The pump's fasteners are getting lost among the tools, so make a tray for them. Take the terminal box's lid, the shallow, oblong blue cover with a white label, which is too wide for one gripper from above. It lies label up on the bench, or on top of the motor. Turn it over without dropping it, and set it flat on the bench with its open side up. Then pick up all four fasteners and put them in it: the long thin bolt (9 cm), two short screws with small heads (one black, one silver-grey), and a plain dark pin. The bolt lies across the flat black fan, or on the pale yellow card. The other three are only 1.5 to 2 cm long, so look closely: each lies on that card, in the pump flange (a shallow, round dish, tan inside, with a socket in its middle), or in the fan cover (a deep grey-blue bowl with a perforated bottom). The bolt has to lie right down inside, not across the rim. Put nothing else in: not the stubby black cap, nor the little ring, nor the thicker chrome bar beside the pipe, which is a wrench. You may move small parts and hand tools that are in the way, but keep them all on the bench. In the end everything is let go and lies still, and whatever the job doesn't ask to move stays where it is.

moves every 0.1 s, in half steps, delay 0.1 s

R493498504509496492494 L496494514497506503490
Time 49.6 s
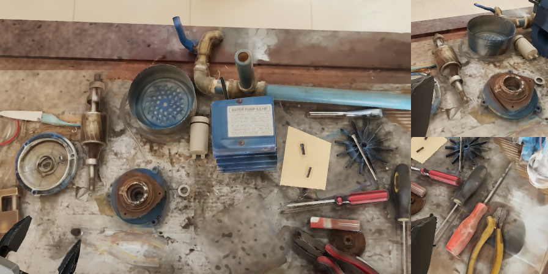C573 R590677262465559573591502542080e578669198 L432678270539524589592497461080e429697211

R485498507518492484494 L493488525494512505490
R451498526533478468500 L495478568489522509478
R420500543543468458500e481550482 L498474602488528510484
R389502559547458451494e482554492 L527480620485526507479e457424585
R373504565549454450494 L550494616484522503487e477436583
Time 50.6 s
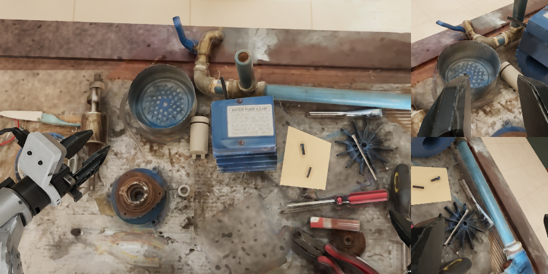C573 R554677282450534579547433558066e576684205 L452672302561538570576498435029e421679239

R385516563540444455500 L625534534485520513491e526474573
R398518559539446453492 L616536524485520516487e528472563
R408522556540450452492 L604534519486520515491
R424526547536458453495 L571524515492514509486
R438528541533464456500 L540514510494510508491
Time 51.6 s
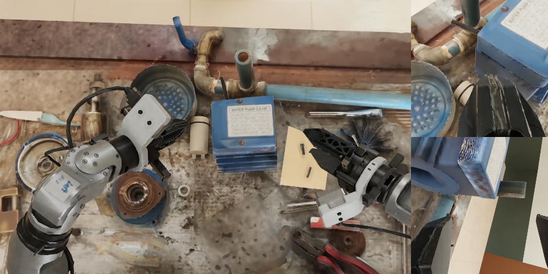C573 R524681301428535560475406524057e579681235 L480681309566554552563498423000e428673256

R497494500 L503478503507498496500
R496492501 L501482502506500498500
R494492500 L501488502
R497494500 L500494500
hold
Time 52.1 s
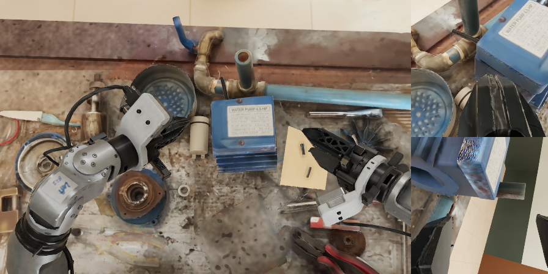C573 R524680301428535560474406524057e578682236 L480679309567552553563498422000e428672256

hold
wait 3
R491518505509506508495 L505516503
R482538507517510517495 L511532506502504499500
R471548515531520529489 L519550510503512497500
R463540521540526537491 L525554510505520496500
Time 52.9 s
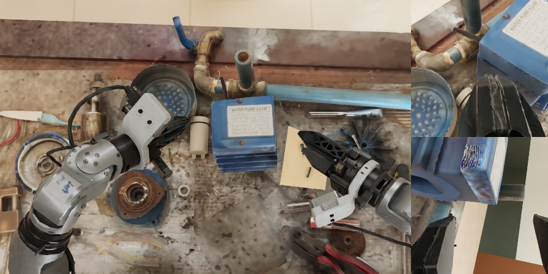C573 R522684302427525564483403519051e576687234 L481682310567551553563498422000e428674256

R463524521532520525495 L532542509506522495500
R469512516518510508500 L536530508506522495500
R481504509506502498500 L534516505505514496500
R489504502 L528510502502506499500
R496506498 L527502501
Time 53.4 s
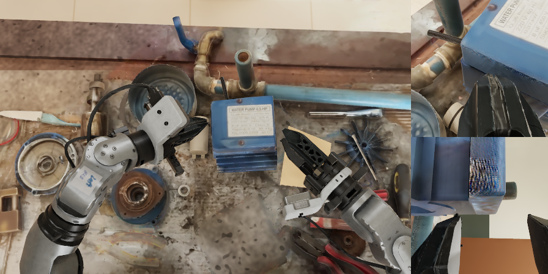C573 R516688306433504574498400504044e569698232 L487689312576547545552499414000e430679256

R495504497 L527500501
R495504497 L526500499
R495504497 L523500496
R496502498 L520500496
R497500497 L517502496
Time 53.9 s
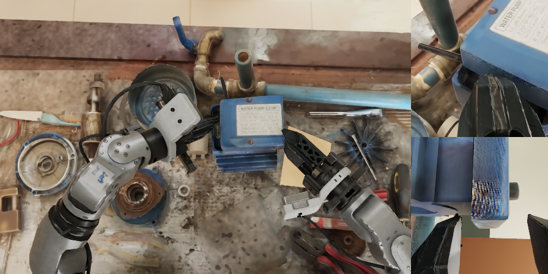C573 R516688306433505574497400504044e569698232 L491689313575547546552500415000e433680259

L515500495
L509500495
L508498493
L506498495
L506498495
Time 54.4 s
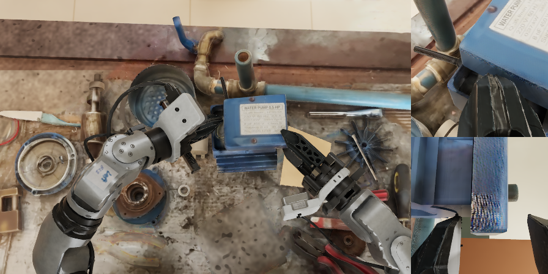C573 R515688305433505574497400504044e569699232 L492690313575548546552500415000e433680260

L505498496
L505498496
hold
hold
hold
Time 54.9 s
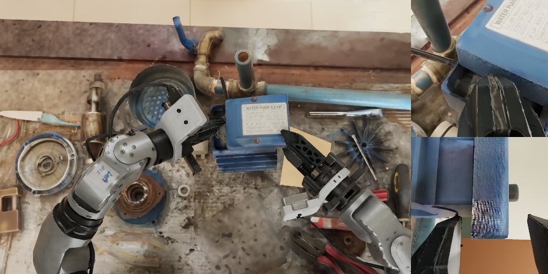C573 R515688305433505574497400504044e569699232 L493689312576548545551499414000e433680260

hold
R500502500500500500460
R500502500500500500460
R500502500500500500469 L482490497
R500502500500500500478 L462480493
R500502500500500500478 L423482487496484498500
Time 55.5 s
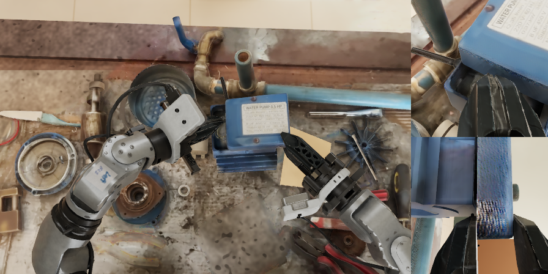C573 R515688305433505574497400504023e569699232 L491688312575547545552500414000e432680258

R500502500500500500478 L396494484490470495500
R501500502 L371506477483460499514
L360506473481458503509
R503486497 L355510467479456510510
R505474496 L355510464476458512500e475472432
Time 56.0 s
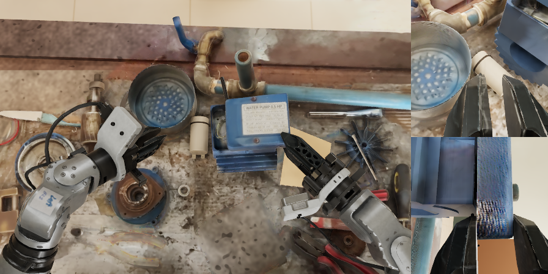C573 R515688305433505574497400504023e569698232 L465691307561556557572492431010e422675244

R509452489 L357506463478458517500e484476445
R511434488 L348506462477456520500
R511436488 L343508456477454525508
R508448491 L344506455478454524508
R506468495 L357504457483456523505
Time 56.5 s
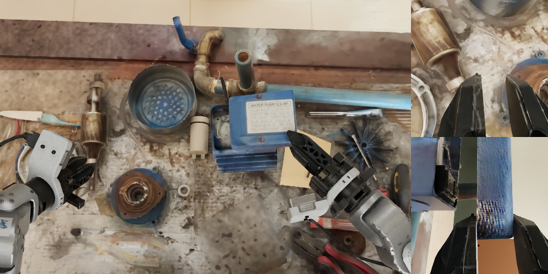C573 R517680303433506574496400505023e571696233 L435696297535574557590491457017e419670232

R503480497 L368504461484460522500
R502488499 L404504475490468516500
R500490500 L429506485492476512500
R500492500 L462504493495486507500
R500492500 L476506494494492505500
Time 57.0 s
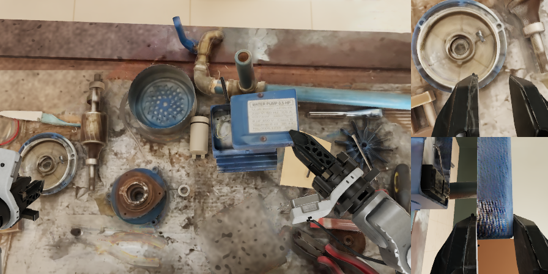C573 R518678303433506574497400505023e571695233 L414697291514581557598498480020e418668228

R502494499 L488506495495496504500
R500494500 L490506495495498504500
L492506494495498504500
L490506495495498504500
L493504495
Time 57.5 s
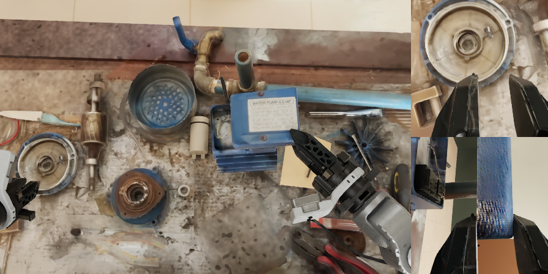C573 R518677303433505574497400504023e572695233 L413697291512582556598498482020e418668228

L496502498
hold
hold
hold
hold
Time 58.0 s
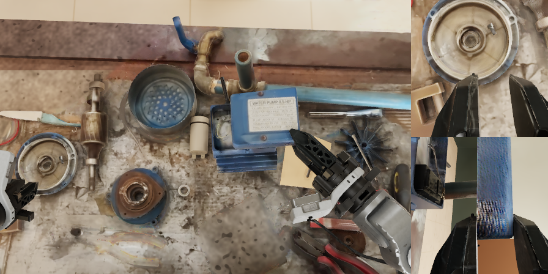C573 R518677303433505574497400504023e572695233 L412698291511583555598499482020e418668228

R502496496491498505490 L505500506505500490500
R502492493479494510490 L510500512510500481500
R507488478458486518490 L531504542521506463500
R508486464443480526490 L549512566529512454500
R508494448431478528490 L551518575525520465500
R503500439427478529490 L546528566517526480500
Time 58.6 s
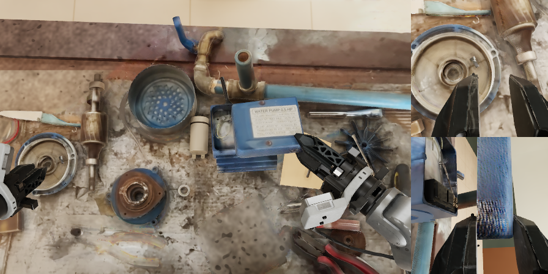C573 R519676299426516566506405530023e574692233 L417697299528571565596483477020e419671231

R498514430423480524490 L535528552507532499500
R492522427420482521490 L530530543502536511500
R484530427418486515490 L514536528494542529500
R480534428417488511490 L503540519487548540500
R474542430416490507490 L491542502479552550500
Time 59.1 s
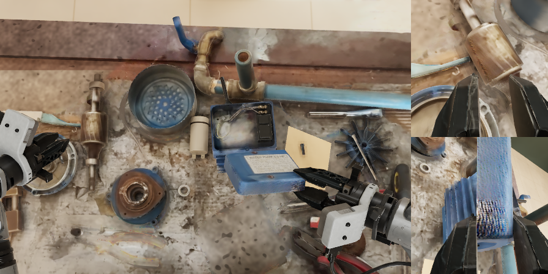C573 R517679285415534541512438577023e577687232 L424700311542567561587490451020e421671241

R471544436415492502490 L481542490476552555500
R467548441412494499490 L469540477472554556500
R467552444410496496490 L467536471472556553500
R468554448410498494490 L466536466473552545500
R469554452408500492490 L467538465476546539500
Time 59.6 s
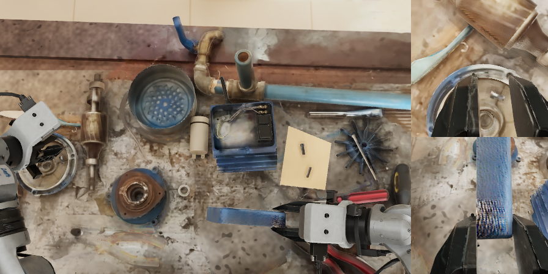C573 R510687272413549511508492599023e577682238 L419706309532589533561508421020e425670251

R470556457407502491490 L480532477483534526500
R472556461409502489490 L492528488488526516500
R474554464410502488490e474498541 L503514500494514508500
R477550467412502487490e476494534 L505504503498508504500
R483546475421504489490 L507498505
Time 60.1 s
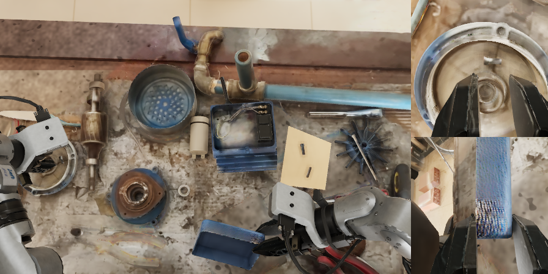C573 R503697265417553480512550586023e571683250 L415713304522596517543506410020e427671254

R483538480431504494490 L508496506
R494536490449506494504 L507496505
R496534495465508493500e498494504 L507496505e501486502
R498532501479506494514e504490502 L507496505e501486502
R498528504487504498500 L505500503
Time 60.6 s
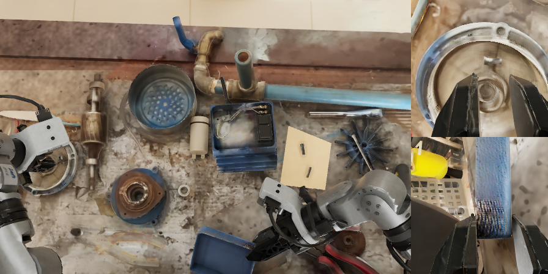C573 R502706262420547464520578559024e567684253 L415712304521596517542507410020e427670254

R498524507491502502500 L506504500
R502524514497502500496
R505524515498502501504
R506522516
R517514522500500500507e505482503
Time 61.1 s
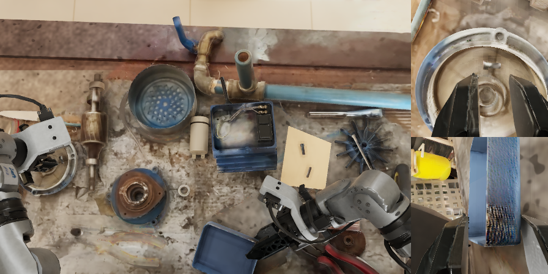C573 R502711264419546463521581555036e567683253 L416712304522596517542506409020e427669254

R528508526e508474506
R532504525
R528504520
R517502514
R509500511
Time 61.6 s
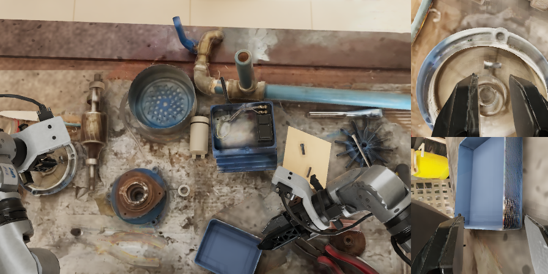C573 R507712268419546463521581555041e569680254 L416712305522596517542507409020e427669254

R502500506
R502500506
R501500504
R501498504
R501498504
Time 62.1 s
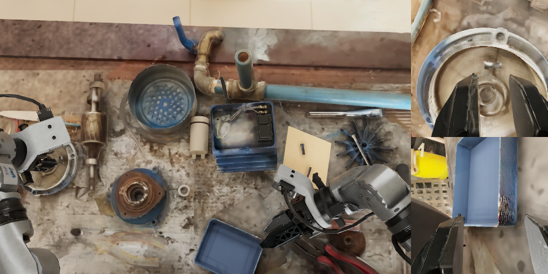C573 R508713268419546463521581555041e569680254 L416712305522596517542507409020e427669254

hold
hold
hold
hold
R504484505 L503516503500500497500
R508466506 L505530503
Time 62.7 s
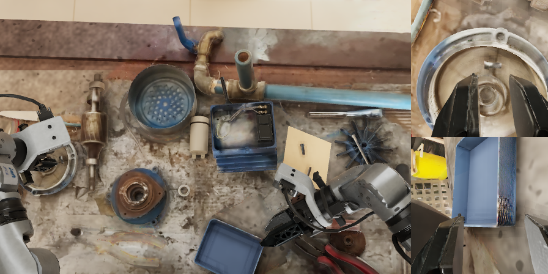C573 R508712269419546463521581555041e569679254 L416712305522596517542507409020e427669254

R516456512507506496500 L507538502500502497500
R519452516515512493500 L507534502
R544466541531522481491 L505526503502502499496
R568478563545530472491 L501522502
R588490580549536465494 L499514498499500498482
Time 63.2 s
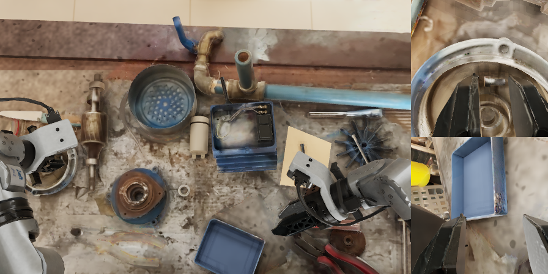C573 R515706275422558478535570562035e572673252 L417718305523596518541507409018e427672254

R592492587551538464500 L502510499499500498484
R597500591548540461492 L502510499497500500488
R602502594550544460492 L502510499497500500488
R602504594551546464495 L499486496497500500488
R604504593551548467500 L498462494
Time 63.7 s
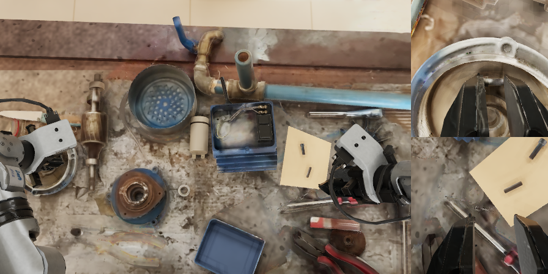C573 R536706293443578523569532565025e578666244 L417718306524595519541507409013e428672255

R588504583547546475495 L498448494
R573504572544544480495 L495450494
R543504550533532490500 L496472493
R519500531523520496500 L498488494
R502496517513508499500 L499498496
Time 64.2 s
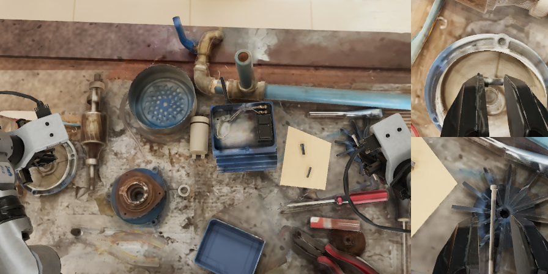C573 R553709306468575558589502545021e580669238 L417710305524595518541507409013e427668255

R501494507506504500500 Le497490497
R501494504
R500496503
R501496502
R501496502
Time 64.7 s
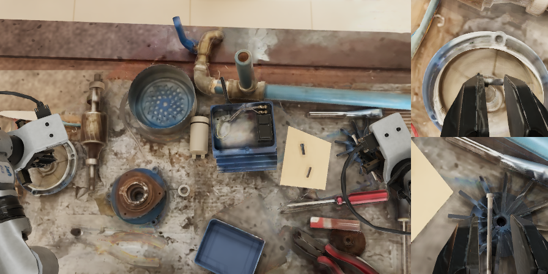C573 R552709308470573561590501544021e580670238 L416709305523596517541506409013e427667254

hold
hold
hold
hold
hold
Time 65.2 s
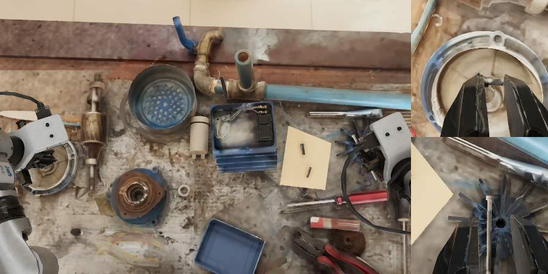C573 R552708308470572562590501544021e580670238 L416710305524596517541506409013e427667254

hold
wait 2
R498514501499502498500 L510496502507508496490
R496526501496504498500 L523492502515518493490
R493536504496504498500 L572486498521538482490
R494540505496504498500 L620480494523554475490
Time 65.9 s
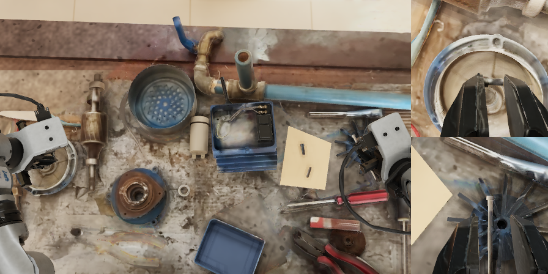C573 R552711308470573562591501542021e580672239 L418709304527594520536510407013e426667252

R498532507 L656478481515564471490
R501526507 L668478471506564471490
R501516504500500497479 L665482452492558472490
R498510501500498497479 L657486440485552476490
R498506501500498497491 L650490426477548480490
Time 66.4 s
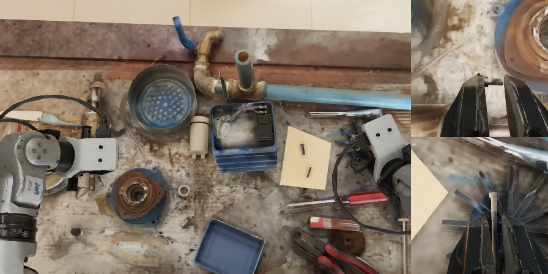C573 R551716309472574561592502540006e579675240 L449706298551586507496511401013e423667247

R498504501 L645494417477544483490
R500484497 L633500403478538487490
R502464490 L627506396481532490490
R501450489 L612516395489526496490
R496446493 L598526396496522501490
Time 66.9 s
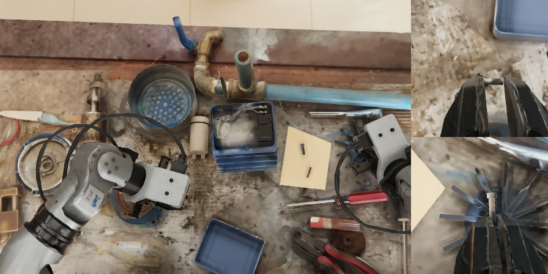C573 R553713308473575561592500540004e579673240 L479706280558579479468498405013e425668251

R495466497 L564540424503514503490
R496482498 L538552449507508505490
R496492501 L516552478505502503490
R497492503 L508548491e504534502
R497492503 L503528500503502500514e502526499
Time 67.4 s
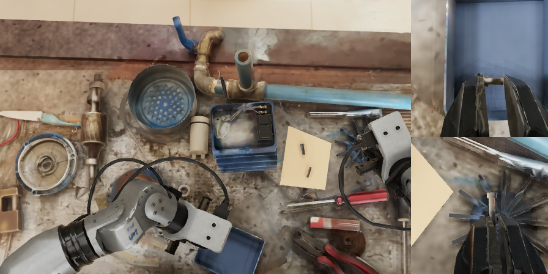C573 R552708307472575560591501541004e580670239 L490715266554580475460498408013e426671253

R497494503 L503510503504502499510
R498496501 L501498507504500499508
hold
hold
hold
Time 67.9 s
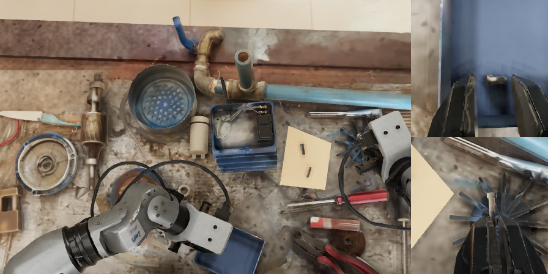C573 R552708308472574561591501541003e580670239 L490717267554580475460499408023e427674253

hold
hold
hold
hold
R484496490500490497497 L500482500
R470492481499482493497 L500462500
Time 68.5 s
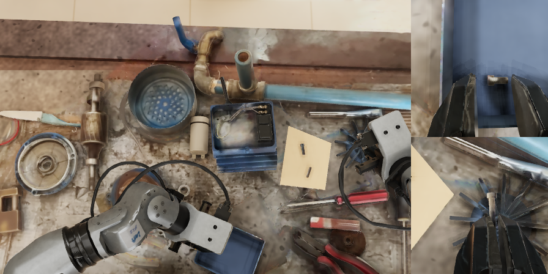C573 R552708308472574561591500541003e580670239 L490717267554580476460499408023e426674252

R432492455499462490497 L476446505495496497500
R403498433498448489497 L451444511489494494500
R381504415498434489497 L411444519488484489500
R375508410498430491497 L385442523490480485500
R375512407498426491497 L380446517494478487500
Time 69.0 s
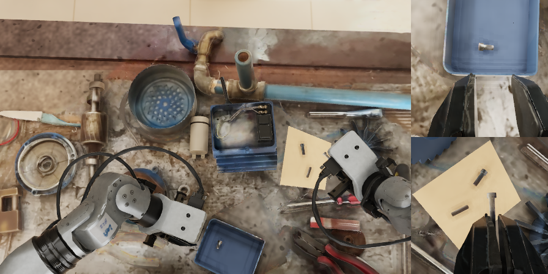C573 R534704297458575551572493569003e579668241 L478707269557578475467495406023e423667245

R380514408499426493497 L394448512498482486500
R386516408502426490497 L425462505501488489500
R388520407502426490497e453530568 L446474502501490492500
R389522406504428489497e435528578 L476486500500494494500
R393526407507430486497 L490492501
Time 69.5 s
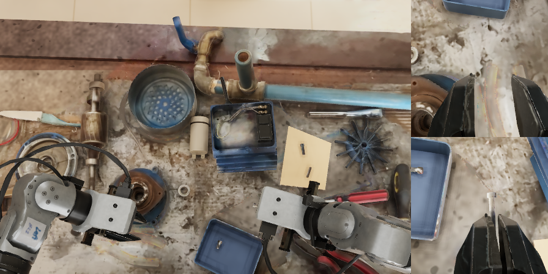C573 R506704278438575523522489597003e572672252 L459700270564574480476494403023e421657234

R411530418508440482497
R423536426510450481497
R457550453507470481497
R479560470503480485497e462508517
R499560493502494487497e493506501
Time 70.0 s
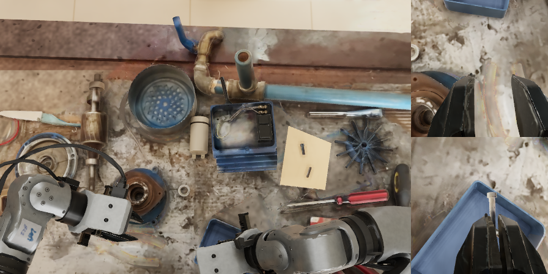C573 R487709262440580503481482596003e554675266 L459699270565574481477495403023e421656233

R497550497502496496497
R497532497500498497514
R499518498500500500511
R500510497500500497508
R500508497
